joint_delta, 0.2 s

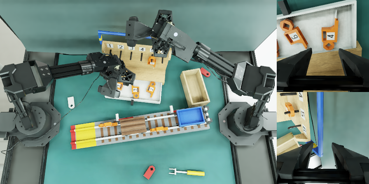R joints -21 19 -40 -31 98 -24, 263 -72 342, 50 -6 -86, 86 -10 51, 33. L joints 27 16 10 1 62 134, 187 96 88, 3 -2 -100, 30 95 -1, 48. Camera -198 26 1035, 33 -2 -94, -1 -100 1

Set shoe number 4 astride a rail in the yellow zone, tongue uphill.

R500500500500500500501 L507520516493483505502
